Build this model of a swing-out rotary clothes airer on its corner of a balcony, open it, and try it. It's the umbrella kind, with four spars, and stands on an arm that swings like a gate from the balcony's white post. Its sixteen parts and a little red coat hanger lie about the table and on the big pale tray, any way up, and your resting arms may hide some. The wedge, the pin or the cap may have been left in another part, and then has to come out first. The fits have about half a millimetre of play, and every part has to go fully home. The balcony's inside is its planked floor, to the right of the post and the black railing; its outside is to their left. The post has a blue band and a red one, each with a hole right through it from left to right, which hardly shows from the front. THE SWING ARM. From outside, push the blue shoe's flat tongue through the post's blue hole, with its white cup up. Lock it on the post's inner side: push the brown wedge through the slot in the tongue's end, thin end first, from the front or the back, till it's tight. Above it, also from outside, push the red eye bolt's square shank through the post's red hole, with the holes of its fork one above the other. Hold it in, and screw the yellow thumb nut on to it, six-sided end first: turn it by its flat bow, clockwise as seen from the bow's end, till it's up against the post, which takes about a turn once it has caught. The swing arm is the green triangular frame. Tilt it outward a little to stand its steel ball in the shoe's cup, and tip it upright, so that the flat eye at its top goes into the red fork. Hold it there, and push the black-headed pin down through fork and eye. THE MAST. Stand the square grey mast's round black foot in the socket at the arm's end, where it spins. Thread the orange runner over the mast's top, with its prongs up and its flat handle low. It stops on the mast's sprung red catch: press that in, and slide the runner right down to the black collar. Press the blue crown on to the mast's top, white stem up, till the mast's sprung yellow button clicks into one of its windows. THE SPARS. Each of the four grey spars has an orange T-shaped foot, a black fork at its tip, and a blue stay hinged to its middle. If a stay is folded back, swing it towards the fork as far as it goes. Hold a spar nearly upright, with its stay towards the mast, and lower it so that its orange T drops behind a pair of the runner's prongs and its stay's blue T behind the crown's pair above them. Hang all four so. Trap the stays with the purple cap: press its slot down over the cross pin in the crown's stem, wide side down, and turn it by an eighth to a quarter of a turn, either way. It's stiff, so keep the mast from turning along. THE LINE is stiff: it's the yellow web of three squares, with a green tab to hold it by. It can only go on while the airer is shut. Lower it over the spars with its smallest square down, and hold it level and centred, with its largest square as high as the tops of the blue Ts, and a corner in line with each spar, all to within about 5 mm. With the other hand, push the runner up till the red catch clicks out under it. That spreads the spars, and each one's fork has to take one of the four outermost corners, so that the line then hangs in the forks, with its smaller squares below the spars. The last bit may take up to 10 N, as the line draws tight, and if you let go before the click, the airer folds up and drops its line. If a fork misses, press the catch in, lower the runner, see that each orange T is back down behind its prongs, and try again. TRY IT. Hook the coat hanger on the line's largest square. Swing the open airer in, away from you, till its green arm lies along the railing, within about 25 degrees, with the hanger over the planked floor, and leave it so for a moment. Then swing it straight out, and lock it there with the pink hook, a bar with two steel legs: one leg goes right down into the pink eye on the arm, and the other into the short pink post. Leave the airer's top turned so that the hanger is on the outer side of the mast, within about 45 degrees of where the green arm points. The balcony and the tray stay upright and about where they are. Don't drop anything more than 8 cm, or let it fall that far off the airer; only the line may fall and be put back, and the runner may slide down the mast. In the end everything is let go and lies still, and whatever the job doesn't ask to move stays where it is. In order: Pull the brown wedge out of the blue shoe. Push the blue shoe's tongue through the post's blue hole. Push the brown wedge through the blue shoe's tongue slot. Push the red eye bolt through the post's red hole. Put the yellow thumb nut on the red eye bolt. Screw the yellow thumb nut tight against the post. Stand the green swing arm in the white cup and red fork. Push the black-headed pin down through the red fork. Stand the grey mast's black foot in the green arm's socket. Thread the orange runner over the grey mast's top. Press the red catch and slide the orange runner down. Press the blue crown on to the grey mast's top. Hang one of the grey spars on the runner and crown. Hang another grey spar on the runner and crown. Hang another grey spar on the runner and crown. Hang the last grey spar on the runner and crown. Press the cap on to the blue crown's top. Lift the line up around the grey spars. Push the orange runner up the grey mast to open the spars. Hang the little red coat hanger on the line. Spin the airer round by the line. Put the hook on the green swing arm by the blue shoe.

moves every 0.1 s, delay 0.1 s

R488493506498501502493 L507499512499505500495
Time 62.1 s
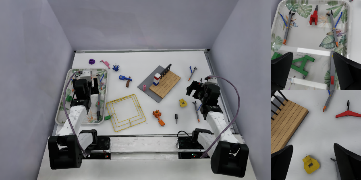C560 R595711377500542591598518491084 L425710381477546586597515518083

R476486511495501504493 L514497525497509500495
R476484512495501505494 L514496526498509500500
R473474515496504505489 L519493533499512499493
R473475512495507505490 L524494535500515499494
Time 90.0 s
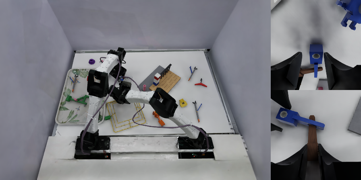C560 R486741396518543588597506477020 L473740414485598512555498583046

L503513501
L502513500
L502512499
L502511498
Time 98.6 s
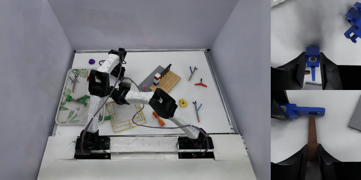C560 R485741394518544588597507477020 L474742416482598509533497594026

L501499503
L501499503
L501499503
L500499503
L500499502
L500499502
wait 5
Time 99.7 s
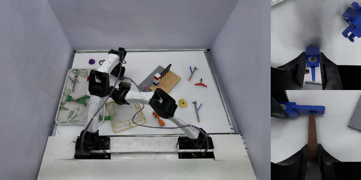C560 R485741394518544588597507477020 L474741417482598510533496594026

L499494500500500500490
L499488501
R507489499502502504490 L498483501
R514479498502503508490 L497483499
R525470496503504512490 L495492494
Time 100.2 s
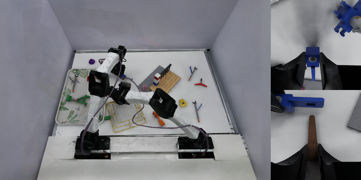C560 R486741394519544588597506477020 L474737419483598513533493594026

R529461495504505516490 L494501490497500501490
R523455499505505519490 L494504490497500501490
R515444504507504521490 L495504490
R510437505507502520490 L496497495
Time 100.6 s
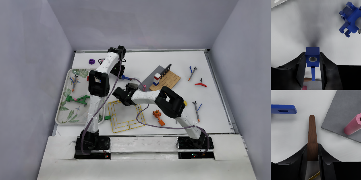C560 R499738390522545587596505473020 L473738416482598509533497594026

R509438504507501518490 L497495497
R511438506505500515490 L497497500501500499490
R515441508503499512490 L498497503500500498490
R516447508501498510490 L498497505499500498490
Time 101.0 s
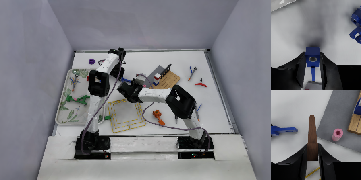C560 R505725391520544587595514471020 L472741414481598506533501595026

R522450506498496507490 L499501503
R525452504497494506490 L499511497496501499490
R525456502496493505490 L498517490493501500490
R527456501497492505490 L499515490494501500519
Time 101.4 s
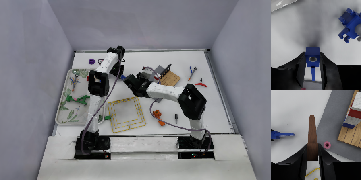C560 R513714394518547586594516471020 L472739418483598509531497595026

R527457499497491504490 L499512491495501500519
R526461496498491504490 L499506493496501500516
R528462494499490504490 L499505494497501500500
R529464491499489504490 L499505494497501500500
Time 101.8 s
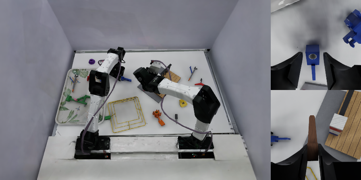C560 R524705394515551585596514475020 L472742417482598506532499595043

R528467490500489504490 L499505494497501500500
R529467490501488504490 L499505494497501500500
R530469489502487504490 L498505494
R528473489502487503490 L498504495
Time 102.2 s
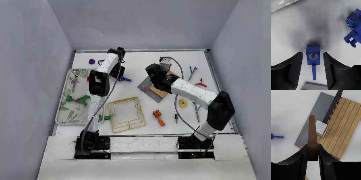C560 R536698391509554584597512481020 L472742416483598506532500595043

R529474488503486504490 L499491498
R528476487504485504490 L501478500501501500500
R526480487504484503490 L502469502
R525481485507483503490 L502470501505506501500
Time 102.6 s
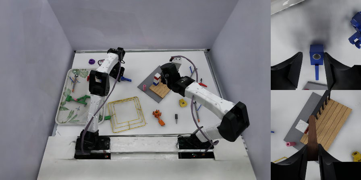C560 R549695387504556583599510489020 L472741415482598503532503595043

R522483483509482502490 L502473499508511502500
R520486481510481502490 L501478497509514503500
R517485482514481501490 L500474501514518504500
R514484484517480501490 L503472508519522505500
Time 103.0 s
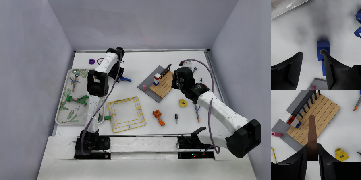C560 R562695379496557582600507500020 L470739411481598503539505592043

R510487485518480500490 L506472513522525505500
R508486487518481499490 L509471516524527505500
R503486492518482499490 L509472519525527505506
R500488495517483499490 L508474520525527506506
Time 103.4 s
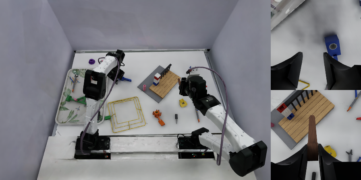C560 R571698372488552585599502513020 L469738407480597514559501581044

R496489499515485499490 L508474520526527506506
R494489501514487500490 L509473521526528505500
R490484505513489501490 L510472521526528505500
R490482507512492503490 L511469523526528505500
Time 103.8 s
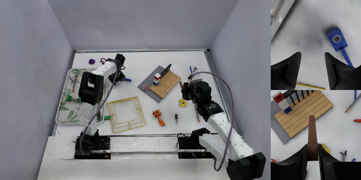C560 R574701368483549585598497522020 L468739404481594529578496563050

R489478509512494504490 L511469523527527504500
R490478509512495505490 L511469522527527504500
R490479509511496505490 L512469521526527504500
R491479509511496505490 L514468522526528503505
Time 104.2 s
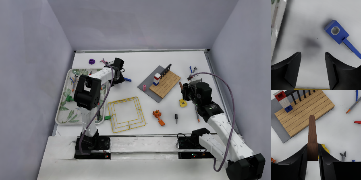C560 R574701368480548585597496525020 L467739403485588544591495541050

R492480508510496504490 L516468522526528503506
R494483507509497504490 L516469520526528502505
R496487506507499502490 L516469519526529502500
R498492505504500501490 L517469519525529502500
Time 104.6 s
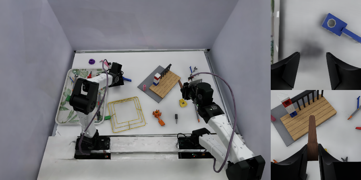C560 R572698370476542588596497528020 L467739402494583556599497516055

R499496503 L516468520526529502500
R500499502 L515467520526529501500
L514469519525528501500
L514469519524527501500
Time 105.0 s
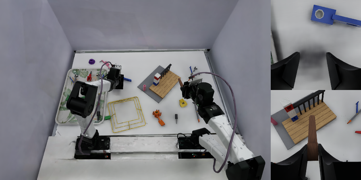C560 R572696371475538589596497528020 L468741400506577564599501488055

L513468521522521500500
L513467521519514498500
L513466521517509496500
L511466521515505495500
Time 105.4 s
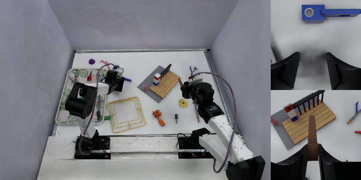C560 R572696371476538589596497527020 L469741400516573567595506470055

L509468519514503495500
L508469518513502495500
L507472516512501495500
L506479512509500496500
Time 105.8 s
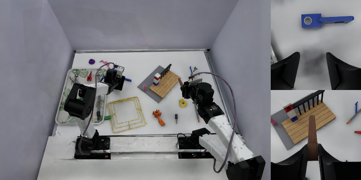C560 R572696371476538589596497527020 L471737403520568571594506468055

L503490508505500498500
L501498503
L501502500
L500503499
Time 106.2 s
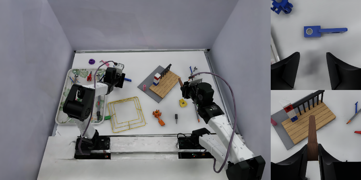C560 R572696371476538589596497527020 L472732406522562575594506468055

L500504499
L500504499
L500503499
L500503499
L500503499
L500503499
L500503499
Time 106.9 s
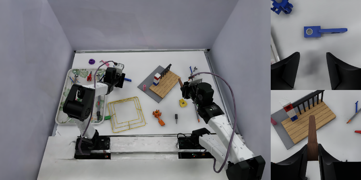C560 R572696370476539589596497527020 L472732406522562575594506468055

L499503499
R500498500 L499503499
L501509507499499499500
R500498500 L503515514500498497500
R500498500 L503514515500498497500
R500498500 L505507520503498496500
R500498500 L506497524506498495500
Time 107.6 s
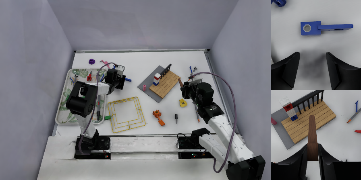C560 R572696370476539589596497527020 L472740406521566572595505468055

L507494527507498494500
L506496524506498495500
L505497519504498496500
L505496517504499496500
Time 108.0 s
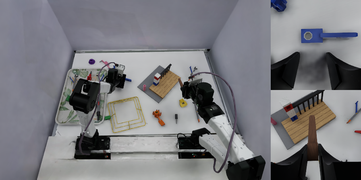C560 R572696370476539589596497527020 L473742410521564574595504469055

L505497515503499497500
L504499514503499497500
L504502512502499497500
L503502509
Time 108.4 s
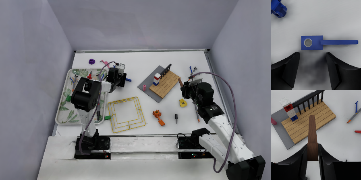C560 R572696370476539589596497527020 L474742413521562575595504470055

L502502506
L501502503
L500502502
L500502502
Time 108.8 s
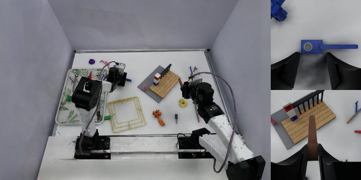C560 R572696370476539589596497527020 L474742415522561576595503470055

L500502501
hold
L500502499
L499502498
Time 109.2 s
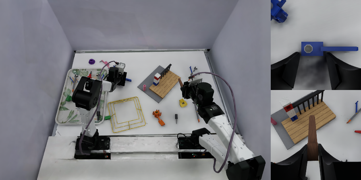C560 R572696370476539589596497527020 L474742416522560576596502471055

L499502498
L499502498
L500502498
L499501499
L499501498
L500501498499500501460
L499502498499500501460
L499501499499500501460
L499502499499500501461
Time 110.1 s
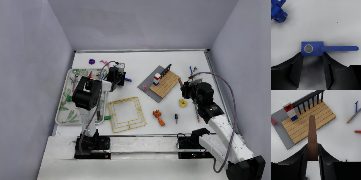C560 R572696370476539589596497527020 L475742416523560576596501471040

L499501499499500501461
L499501499499500501461
hold
L499501499
hold
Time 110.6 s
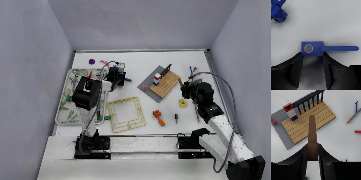C560 R572696370476539589596497527020 L475742416522561576596501471040

hold
hold
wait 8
L501481501501500500490
L503461503502500500490
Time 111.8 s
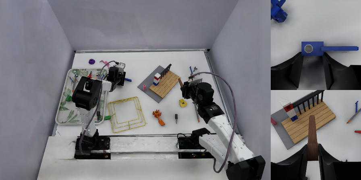C560 R572696370476539589596497527020 L475742416522561576596501471040

L517459508502505500490
L531459516503509499490
L537460524507511497490
L548470523507514496490
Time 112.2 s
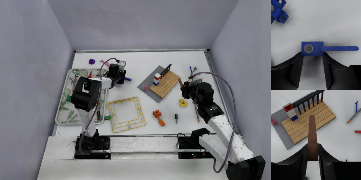C560 R572696370476539589596497527020 L476737416522566572595503469040

L553486518505516496490
L557495516504517496490
L560493516505518496490
L561487516507519494490
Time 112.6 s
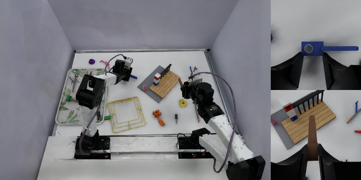C560 R572696370476539589596497527020 L487738420531567568590502457040

L562482517508519494490
L560482513508517493490
L556484508507515494490
L550485503507513494490
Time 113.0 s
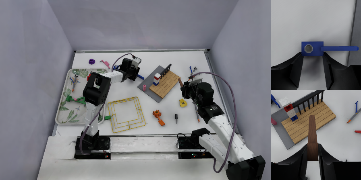C560 R572696370476539589596497527020 L501739423541566563583501444040

L543483503507511494490
L536482502507508493490
L531481502507505493490
L527480501507504493490
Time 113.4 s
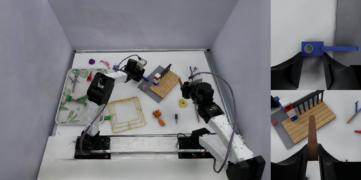C560 R572696370476539589596497527020 L510741421546567558578501438040

L526480500507503494490
L524481501507502494490
L523482501507501494490
L521482501506501494490
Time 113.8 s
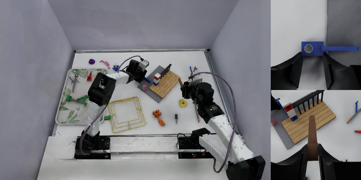C560 R572696370476539589596497527020 L513741419547567557576501435040

L519483501506500494490
L517483502506500493490
L517483502506500493490
L518483502506501493490
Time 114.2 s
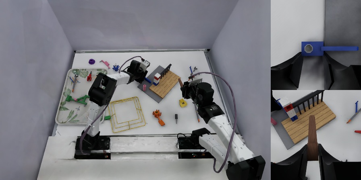C560 R572696370476539589596497527020 L514741418547567558577502436040

L518482502506501493490
L518482502506501493490
L518482502506501493490
L517482502506501493490
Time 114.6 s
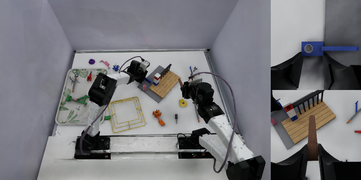C560 R572696370476539589596497527020 L514741418546567558577502437040

L516483502505502494490
L515483501504502494490
L514484500503503494490
L512486499502503495490
